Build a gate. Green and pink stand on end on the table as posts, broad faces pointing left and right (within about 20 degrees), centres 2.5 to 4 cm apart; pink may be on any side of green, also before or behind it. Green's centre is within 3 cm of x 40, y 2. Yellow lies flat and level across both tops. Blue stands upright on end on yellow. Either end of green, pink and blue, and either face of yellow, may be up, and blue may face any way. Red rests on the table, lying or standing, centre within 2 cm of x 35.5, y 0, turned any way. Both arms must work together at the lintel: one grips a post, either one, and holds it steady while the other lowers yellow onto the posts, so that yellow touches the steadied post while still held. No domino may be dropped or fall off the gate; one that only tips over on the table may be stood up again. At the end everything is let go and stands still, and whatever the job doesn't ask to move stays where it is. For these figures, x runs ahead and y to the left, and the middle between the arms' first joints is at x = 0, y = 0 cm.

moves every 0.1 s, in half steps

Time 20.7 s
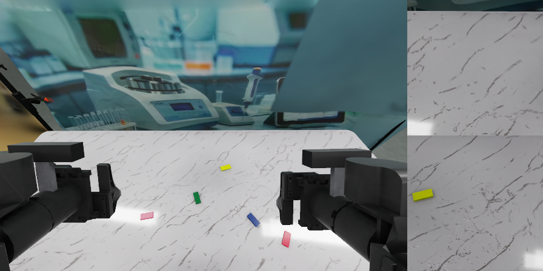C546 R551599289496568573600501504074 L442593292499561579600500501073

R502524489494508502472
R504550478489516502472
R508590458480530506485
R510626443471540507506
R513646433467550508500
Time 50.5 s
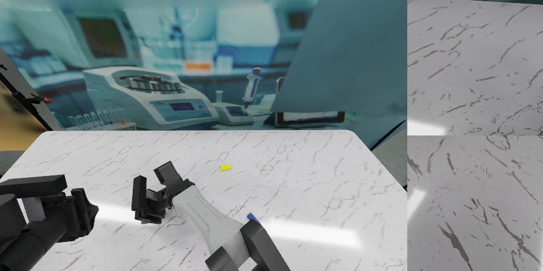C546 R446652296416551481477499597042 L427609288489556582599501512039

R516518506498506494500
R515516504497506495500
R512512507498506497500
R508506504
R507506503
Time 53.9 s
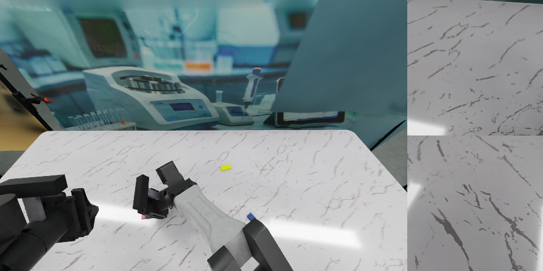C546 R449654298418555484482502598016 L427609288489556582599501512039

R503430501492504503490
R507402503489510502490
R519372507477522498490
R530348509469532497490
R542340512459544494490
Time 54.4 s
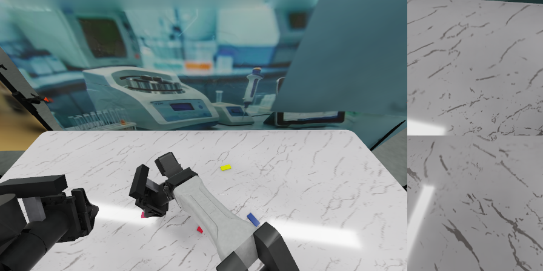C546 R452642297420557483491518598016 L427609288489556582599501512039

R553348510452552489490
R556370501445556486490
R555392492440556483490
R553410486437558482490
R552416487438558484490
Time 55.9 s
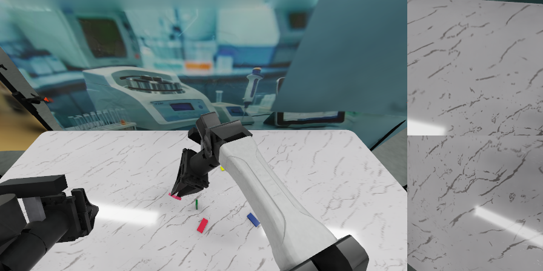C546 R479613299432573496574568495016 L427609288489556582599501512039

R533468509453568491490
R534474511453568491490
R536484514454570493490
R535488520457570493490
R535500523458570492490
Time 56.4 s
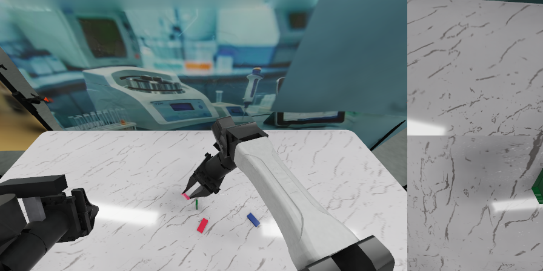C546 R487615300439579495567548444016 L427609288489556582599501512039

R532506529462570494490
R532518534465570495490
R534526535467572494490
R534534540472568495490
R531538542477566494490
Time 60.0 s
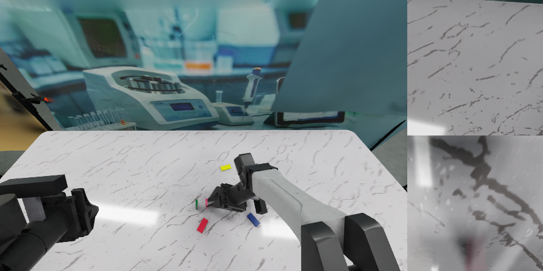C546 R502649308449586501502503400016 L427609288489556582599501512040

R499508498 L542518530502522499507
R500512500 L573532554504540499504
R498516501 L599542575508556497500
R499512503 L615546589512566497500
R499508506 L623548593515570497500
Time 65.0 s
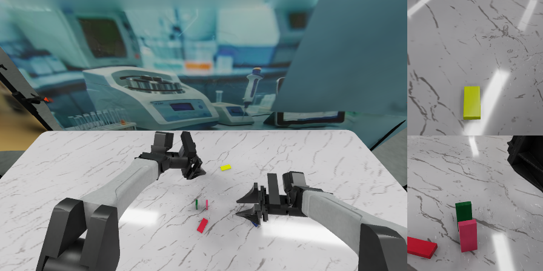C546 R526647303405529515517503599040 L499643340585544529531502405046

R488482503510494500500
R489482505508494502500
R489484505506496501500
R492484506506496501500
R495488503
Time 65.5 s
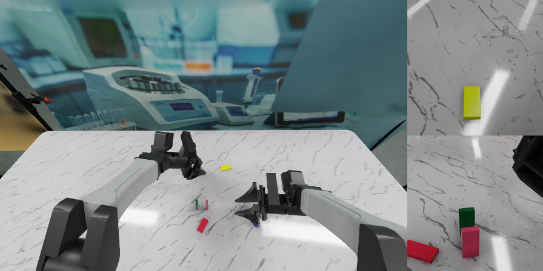C546 R525646303405528514514500599040 L499643340585544529531502405046

R498492501
R500496500
hold
hold
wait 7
R486500505501498502500 L523498506
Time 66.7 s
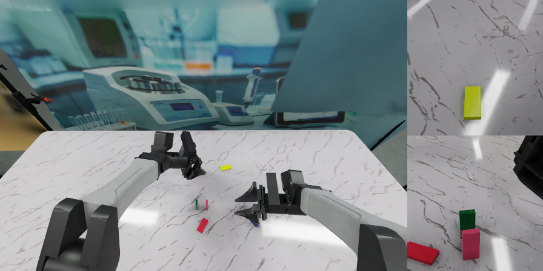C546 R525645303405528513514499599040 L500643341585544529531502405046

R472504505501494502500 L548498514
R449512510501490504500 L578498522
R434518513500486507500 L597506522
R428528515498486508500 L594516518493500500500
R430536514496486508500 L582522514490498500500
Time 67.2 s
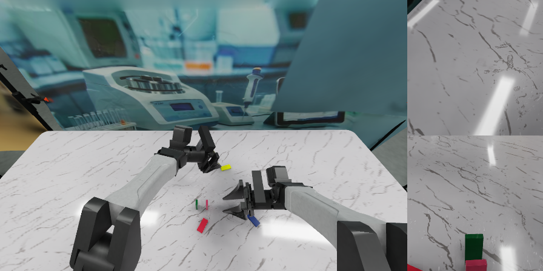C546 R513646304403525505505497600040 L516640347586541529529507404046

R442534510494490506500 L557530510487496502500
R453528513496492505500 L538538506484494501500
R469522511 L519546499483494504500
R478520510 L509554496485494503500
R480520506 L503558491485496503500
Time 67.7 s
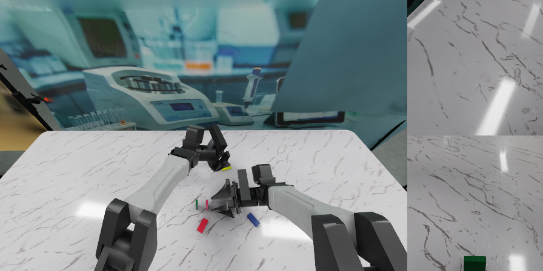C546 R505648306403523500499496600040 L524644350586541530530505405046

R481524501 L500558490488498503500
R481528496493502500500 L502554492491500501500
R482532491490502500500 L502552492493500500500
R486530493492502498500 L502546492494500502500
R488530493492504498500 L500544490494500502500
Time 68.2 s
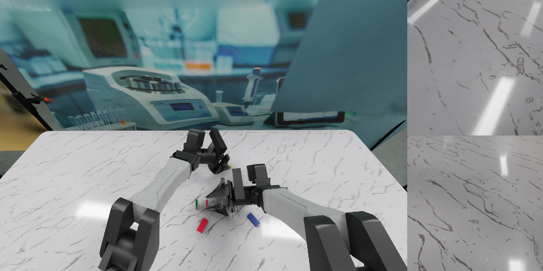C546 R501648307402521500499496600040 L524648350586542530531504405046

R496530493493504497500 L501540487491500501500
R500532493493504497500 L501538487491500501500
R504528495493504497500 L500538486491500501500
R504528495492504496500 L500538486491500501500
R504530492492504496500 L500536486491500501500
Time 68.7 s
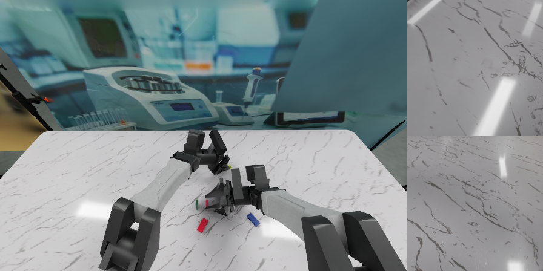C546 R500648307402521500499496600040 L524650350586542530531504405046

R504530492492504496500 L500532486491500501500
R504528492492502496500 L501528487492500503500
R502522496493502497500 L502520492
R502514499 L501512494
R502506499 L498504497
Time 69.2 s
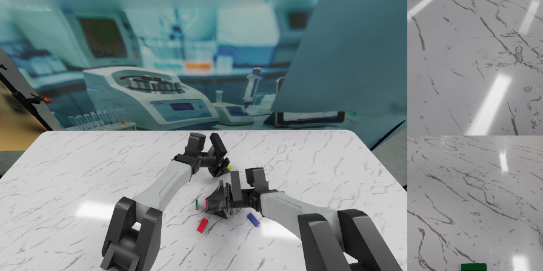C546 R500652306402522500500499600040 L524653349586543529531502405046

hold
hold
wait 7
R500498500500500500470 L499500498498500501463
R500498500500500500470 L500500500498500501463
R500498500500500500482 L499498503500500500477
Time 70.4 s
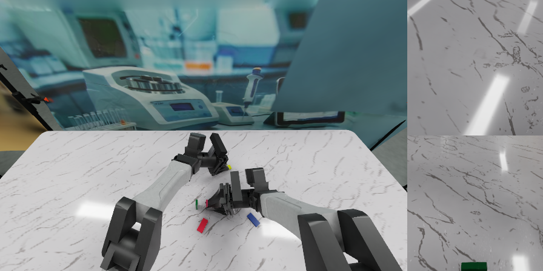C546 R500652306403522500500500600016 L525653348586543528531501405016

R500498500500500500494 L499498503500500500494
R500498500500500500494 L499498503500500500494
R500498500500500500494 L499498503500500500494
hold
L499496503
L499490503
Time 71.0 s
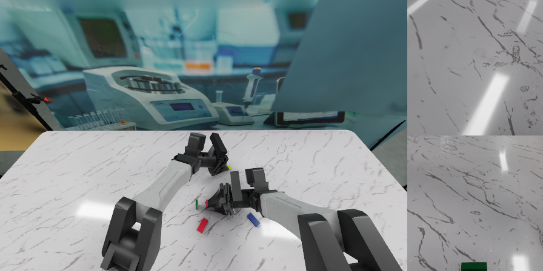C546 R500652306403522500500500600016 L524653348586544528531500405016

L501482504
L498462504
L495442503
L473422489506504498490
L453402476508506497490
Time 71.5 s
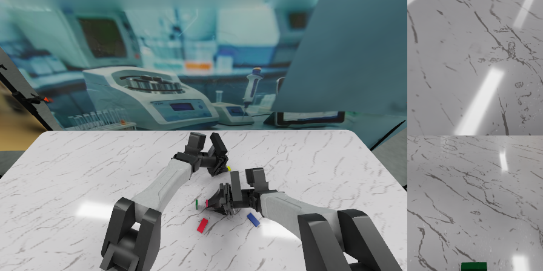C546 R500652306403522500500500600016 L523653345584547525530497405016

L424386445509514496490
L400372430514520493490
L395366416520526491504
L406370407522530490500
L435386397522534490500
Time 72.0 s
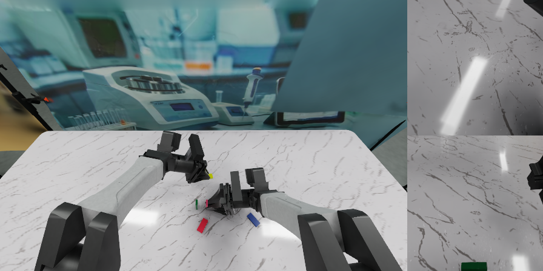C546 R500652306403522500500500600016 L502640329585549517523495403016

L455402388519536489500
L481420390516534492500
L499432395513532491500
L511450420515526490500
L516462441515520490490
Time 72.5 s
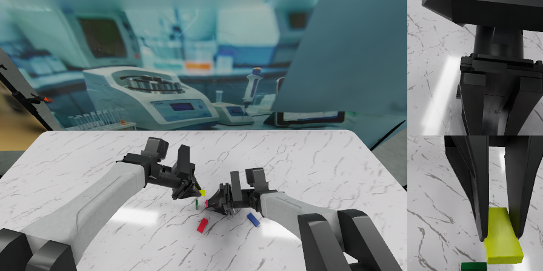C546 R500652306403522500500500600016 L497634309587549503507495400016

L519478468517514489504
L520488487518510490500
L516486502519506489500
L515480514521504488500
L515470519523504487500
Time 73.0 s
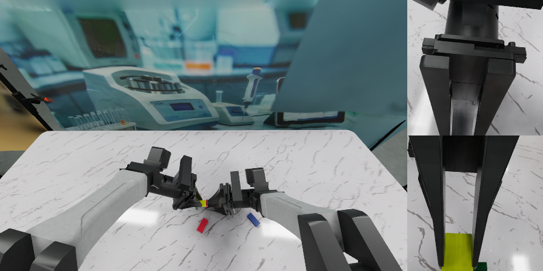C546 R500652306403522500500500600016 L498639304587549499503493400016

L515466519521504488500
L513464515519504489500
L513464513518504490490
L513464513517504489490
L513464513517504489504
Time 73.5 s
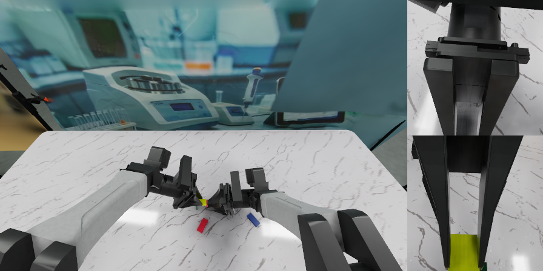C546 R500652306403522500500500600016 L499639305588548500503496400016

L512466511515504490500
L508470509513502494500
L506476506509502496500
L504486502506500498500
L500498500502500499490
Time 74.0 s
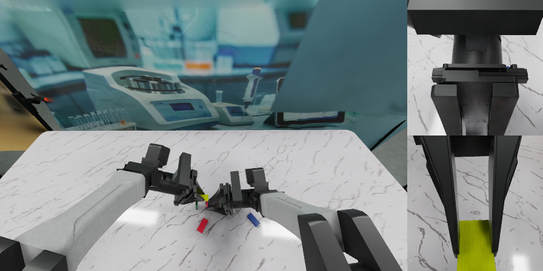C546 R500652306403522500500500600016 L500634307589545502501503400016

L498506497498500501504
L496506498
L497506499
L496506498
L496506498496498501490
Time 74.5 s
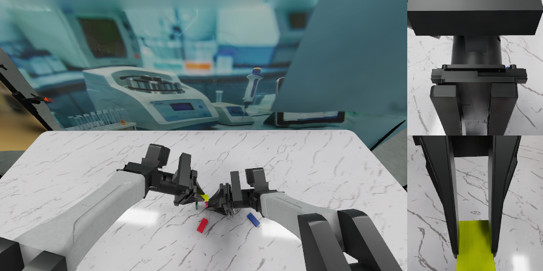C546 R500652306403522500500500600016 L500634307589545502501504400016

L497506499496498501504
L497506499
L497506499
L497506499
L499510498
L499516498497500502500
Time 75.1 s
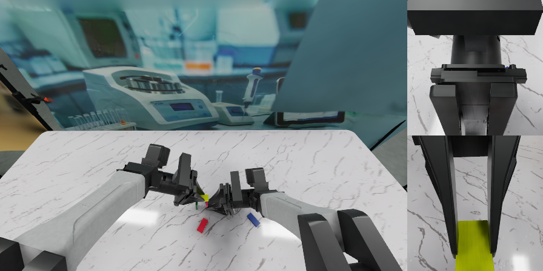C546 R500652306403522500500500600016 L500634306589545502501503400016

L499524498498500504490
L497534499
L497544499499500506504
L496552501497500507500
L496550505499500506500
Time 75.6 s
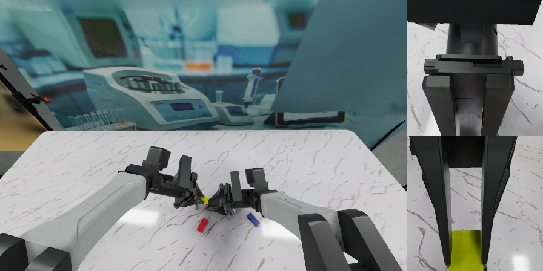C546 R500652306403522500500500600016 L500637305589545501501501400016

L498548508502500506500
L498540508503500505500
L497536509506500506500
L498530508506500506500
L498528508505500504490
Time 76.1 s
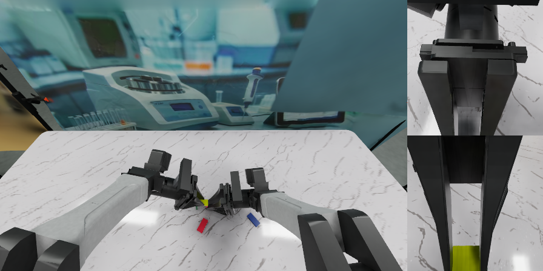C546 R500652306403522500500500600016 L500640305589546501501500400016

L498524508503500505504
L498524508503500505500
L498522508
L498522508
L500518507
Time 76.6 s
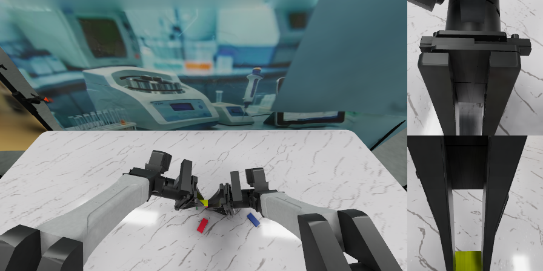C546 R500652306403522500500500600016 L500642306589546501501501400016

L500512507
L501506504
L499506503
L498506501501498502490
L498506501499498503504
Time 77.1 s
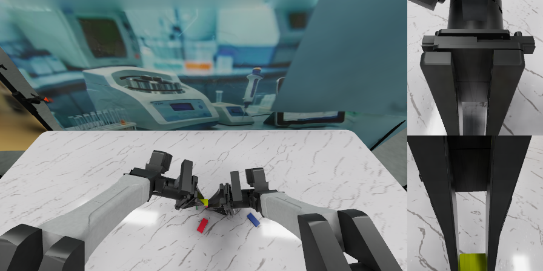C546 R500652306403522500500500600016 L500642307588547502501503400016

L498506501
L498506497
L498506497
L498506497
L498506497
L498506497
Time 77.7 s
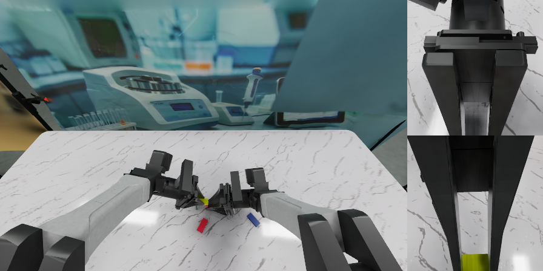C546 R500652306403522500500500600016 L500642307588547502501503400016

L498508497
L499508496
L499508496
L499510496
L499508496
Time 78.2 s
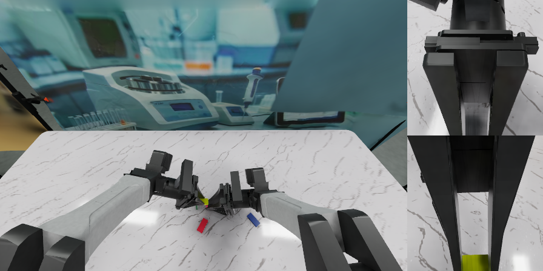C546 R500652306403522500500500600016 L500642307589546502501503400016

L499508498498502501490
L498504501501500502504
L501500504503500501500
L500496507504500499540
L501492512504500499540
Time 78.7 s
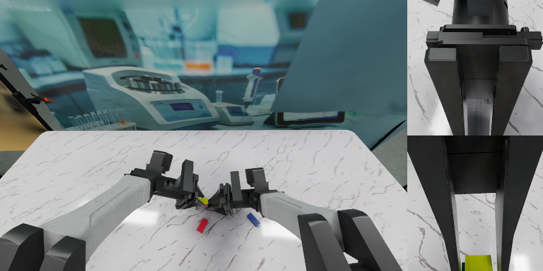C546 R500652306403522500500500600016 L499644307587549503502503400036

L504488509505502497540
L506476508506502494525
R500500500502500499531 L508460509509502492510
R501500502502500499531 L508448509512504489500
R501500502500500500522 L504430509515504490500
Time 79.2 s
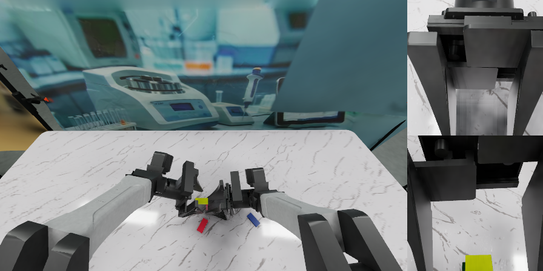C546 R500652306403522500500500600046 L499645308586550504503503400072

R502500503 L498414511518504488500
R510500508503502501500 L478400510520502487500
R517498510503504501500 L458386509520502487500
R527496515503508501500 L425390500516496484500
R538496517503510501500 L401400490509492482500
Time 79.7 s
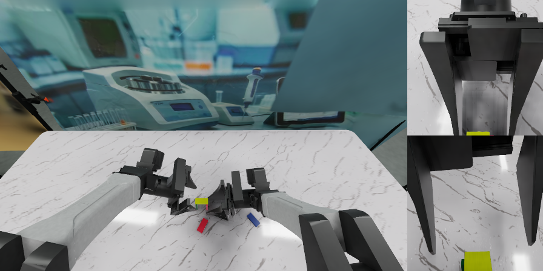C546 R502652306403523502502501600046 L491640308586550508505507400072

R552490513502512499500 L388426470502488477500
R559486506502512496500 L384452450495486475500
R565482490502510496500 L407474445495488475475
R570482479501508494500 L427480453498492475475
R572484468498508494500 L468462474507498478486
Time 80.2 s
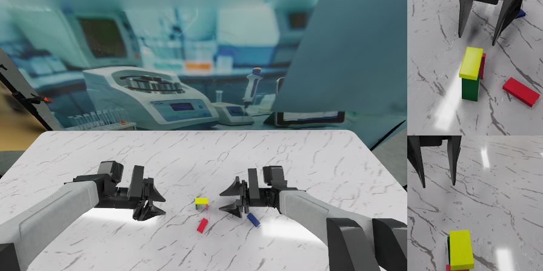C546 R514647308403524510510498599046 L467642301587547515519497402043

R572488463496508493500 L497448492513502479508
R572486456496514493500 L513446501515504483500
R571484452494520492500 L514446503513504484500
R577484438493536490500 L514446503512502485500
R583486434492548488500 L512448504512502485500
